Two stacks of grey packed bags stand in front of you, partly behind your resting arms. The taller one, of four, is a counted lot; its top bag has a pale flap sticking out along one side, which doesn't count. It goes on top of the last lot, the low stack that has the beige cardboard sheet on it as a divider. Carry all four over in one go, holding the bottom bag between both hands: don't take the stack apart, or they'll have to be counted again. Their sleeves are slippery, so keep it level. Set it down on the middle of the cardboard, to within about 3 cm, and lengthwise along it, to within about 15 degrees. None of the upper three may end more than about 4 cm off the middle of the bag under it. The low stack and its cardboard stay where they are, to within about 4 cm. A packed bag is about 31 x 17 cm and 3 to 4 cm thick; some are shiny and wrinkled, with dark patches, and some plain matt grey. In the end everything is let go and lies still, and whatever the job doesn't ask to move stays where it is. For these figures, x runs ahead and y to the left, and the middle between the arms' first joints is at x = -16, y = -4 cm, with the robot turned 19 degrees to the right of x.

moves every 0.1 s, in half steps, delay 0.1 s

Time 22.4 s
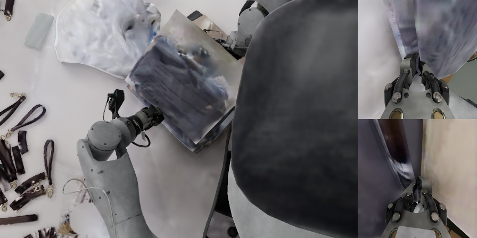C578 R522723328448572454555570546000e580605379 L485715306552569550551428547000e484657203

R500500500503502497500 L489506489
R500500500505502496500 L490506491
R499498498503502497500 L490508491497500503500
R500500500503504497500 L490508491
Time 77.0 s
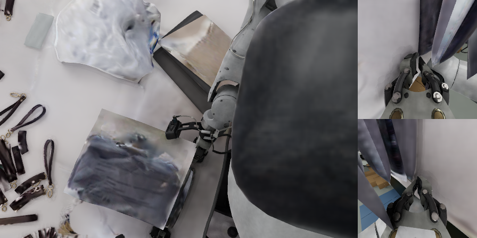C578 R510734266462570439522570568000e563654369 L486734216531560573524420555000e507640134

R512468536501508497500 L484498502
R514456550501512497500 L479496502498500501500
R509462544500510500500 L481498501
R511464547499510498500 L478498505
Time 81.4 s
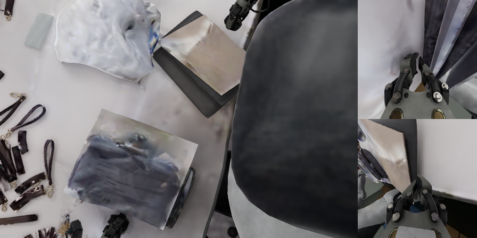C578 R543727381455578457558562552000e598609375 L453734225529568567528427562000e494649150

R497526499
R497524499 L499502503
R497520499
R498518501
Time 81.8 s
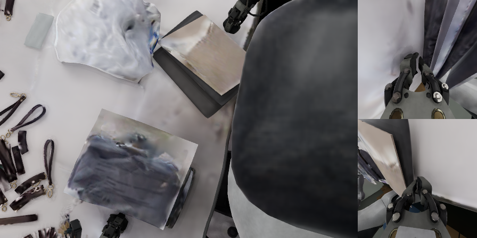C578 R543732381455578457558562552000e596613376 L453734225528568568528427562000e493650151

R497514499
R497514499 L500502500497500499500
R497514499
R500514500 L499500503
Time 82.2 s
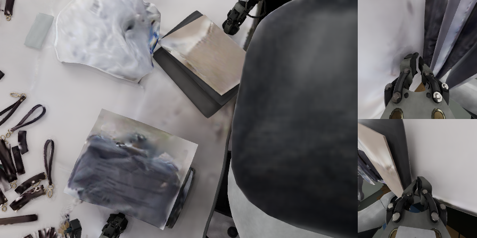C578 R543734381455578457558562552000e594615377 L452734225529568567528427562000e493650151

R500508500
R500504500
hold
hold
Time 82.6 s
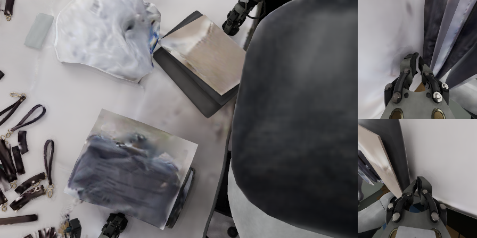C578 R543735381455578457558562552000e594616377 L452734226529568567528427562000e493650151

hold
R494504496
R490504491
R487504490
R485502489
R485502489
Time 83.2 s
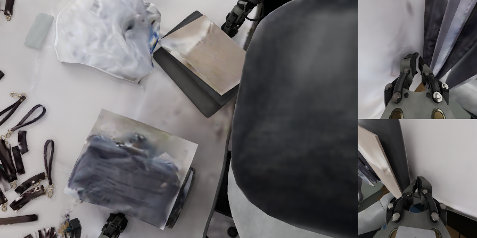C578 R542737380455578457559562552000e594616377 L452734226529569567528427563000e493650151

R487500488
R487500488
R487500488
R487500488
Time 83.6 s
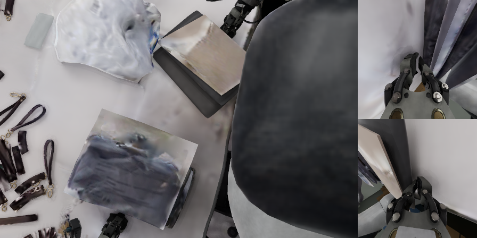C578 R540737378455578457559562552000e593617377 L452734226529569567528427563000e493650151

R487500488
R488498487
R488498486
R488498486
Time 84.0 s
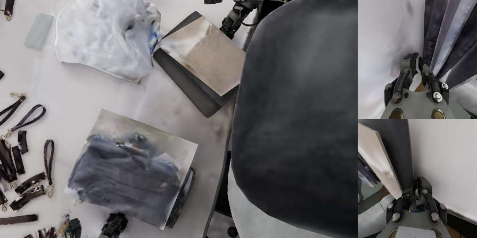C578 R538737375455578457559562552000e593617377 L452734226529569567528427563000e493650151

R488498487
R491496489
R491496489
R489496489
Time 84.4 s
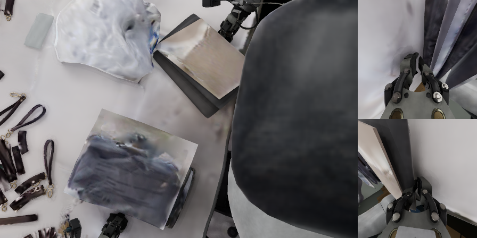C578 R537737372455578457559562552000e593617377 L452734226529569567528427563000e493650151

R489498489
R489498489
R490498487
R490496487
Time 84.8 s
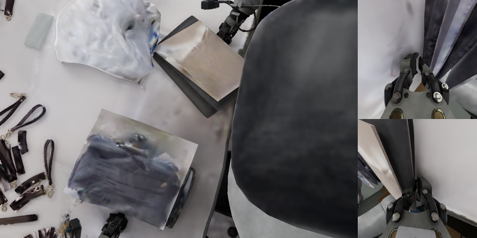C578 R536737370455578457559562552000e593616377 L452734226529569567528427563000e493650151

R490496487
R489496489
R489496489
R489498489
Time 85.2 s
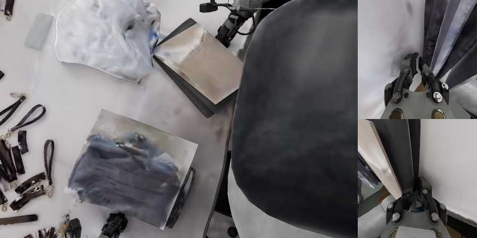C578 R534737368455578457559562552000e593616377 L452734226529569567528427563000e493650151

R491498489
R491498489
R488496487
R488496487
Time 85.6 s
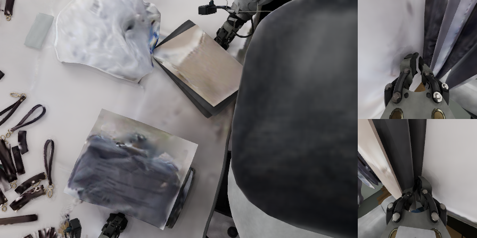C578 R533737365455578457559562552000e593616377 L452734226529569567528427563000e493650151

R488496486
R493498492
R494498496
R493498499
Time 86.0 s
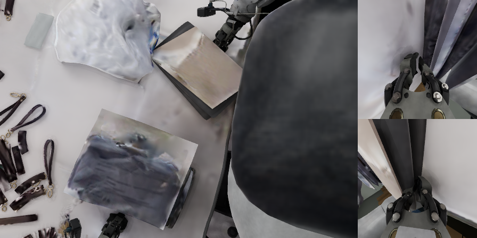C578 R532737364455578457559562552000e593616377 L452734226529569567528427563000e493650151

R495498498
R495498498
R495498498
R495498498
R495498498
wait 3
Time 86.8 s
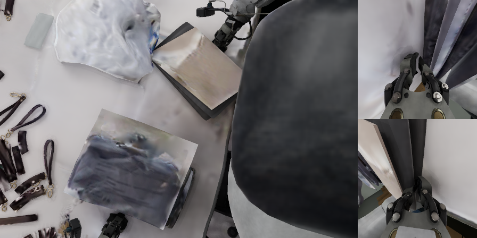C578 R532737363455578457558562552000e593616377 L452734226529569567528427563000e493650151

hold
R498500494
R495500489
R495498487
R495500487
R495500487
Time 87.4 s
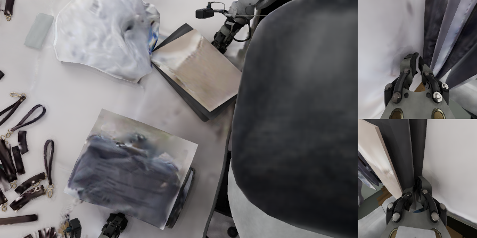C578 R531737362455578457558562552000e593616377 L452734226529569567528427563000e493650151

R494500485
R494500485
R494500485
R494500485
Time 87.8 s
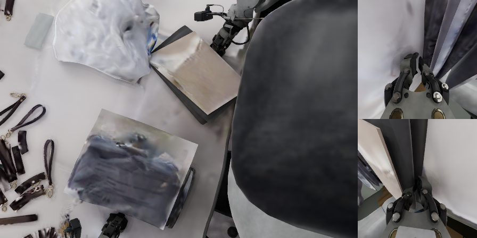C578 R530737360455578457558562552000e593617377 L452734226529569567528427563000e493650151

R494500485
R494500485
R495500487
R494498485
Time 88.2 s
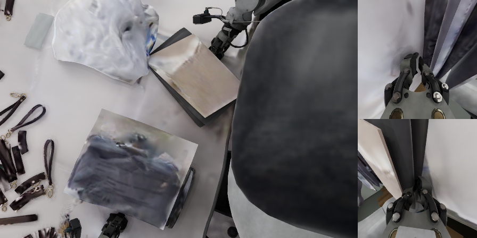C578 R529737357455578457558562552000e593617377 L452734226529569567528427563000e493650151

R494500485
R494500485
R495500487
R494500485
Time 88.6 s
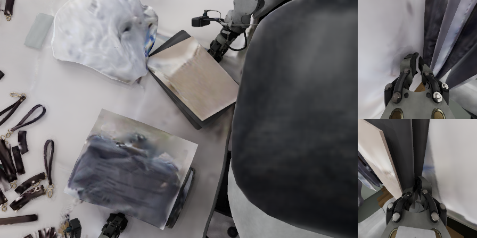C578 R527737354455578457558562552000e593617377 L452734226529569567528427563000e493650151

R494500485
R494500485
R494500485
R495498487
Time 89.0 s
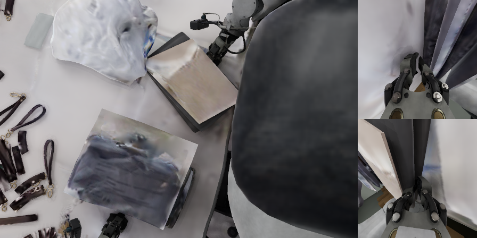C578 R526737351455578457558562552000e593618377 L452734226529569567528427563000e493650151

R494498485
R495500487
R494500485
R496500491
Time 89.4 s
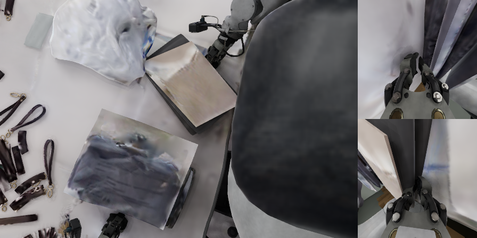C578 R525737349455578457558562552000e592618377 L452734226529569567528427563000e493650151

R498500496
hold
hold
R505492507
R512482513
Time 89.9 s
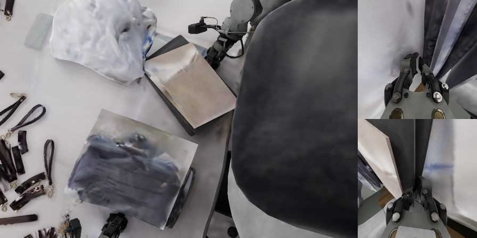C578 R524737348455578457558562552000e592618377 L452734226529569567528427563000e493650151

R516466519
R521456524
R512434513500498500500
R503418501501496502500
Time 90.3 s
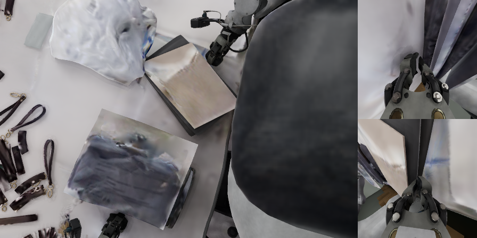C578 R527730350455578456558563552000e596613376 L452734226529569567528427563000e493650151

R483418479499492503500
R470426463499488503500
R458456450497486503500
R455482447497486503500
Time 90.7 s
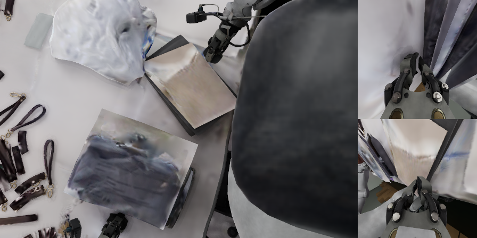C578 R522715345457577452553564555000e600606374 L452734226529569567528427563000e493650151

R458496446496488502500
R457498442496486502500
R456502440496486502500
R457502442494486502500
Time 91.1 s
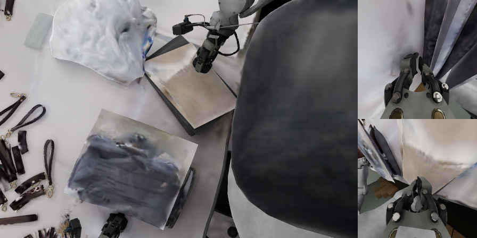C578 R514714334460575448547566559000e596613376 L452734226529569567528427563000e493650151

R457502442494486502500
R455504443497486503500
R456502445497488503500
R458502444494488502500
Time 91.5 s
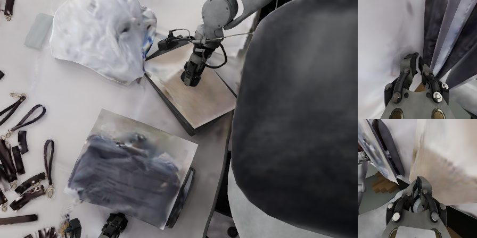C578 R505715323464573442541568561000e588622378 L452734226529569567528427563000e493650151

R455504443494486502500
R458504444496486502500
R459508441496488502500
R458512439496490502500
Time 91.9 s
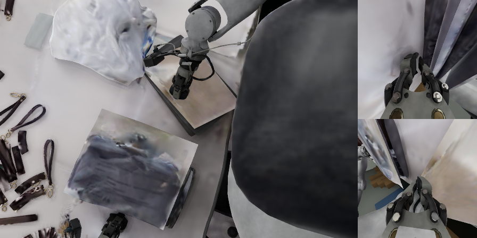C578 R496715312468571437534570562000e579631378 L452734226529569567528427563000e493650151

R468512448496492502500
R473516449496494502500e468548485
R474526448e468552480
R477532438496500500500
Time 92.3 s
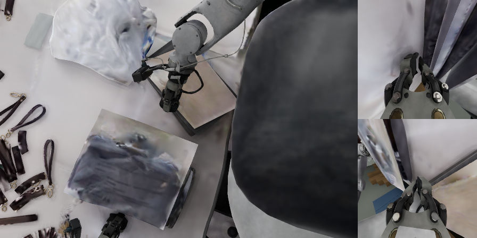C578 R489718302470570435530572563000e570640376 L452734226529569567528427563000e493650151

R477534438496500500500
R482536445
R484536450497500499500
R488536460
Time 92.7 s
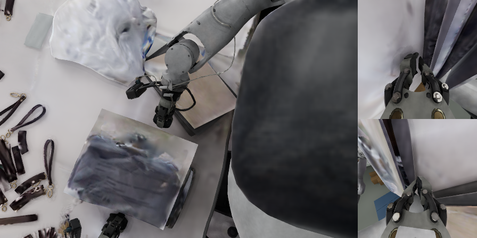C578 R484724291469568433529573561000e563649372 L452734226529569567528427563000e493650151

R491536467
R493534473
R495530478
R499524481
